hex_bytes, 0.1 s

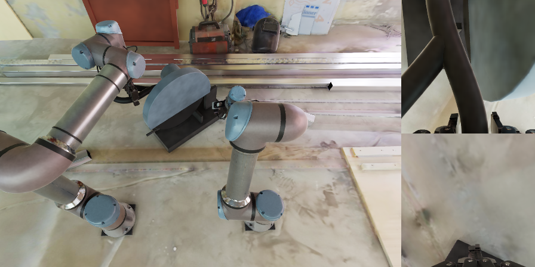R 158 1041 776, -8 95 32, -52 23 -82, 0. L -287 730 613, 8 97 -24, 56 -24 -79, 40. Camera 1084, 1 85 52, 100 -1 0

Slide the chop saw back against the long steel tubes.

7EE7EC80E8077FD814FFE8048188077FB80B7E48B7
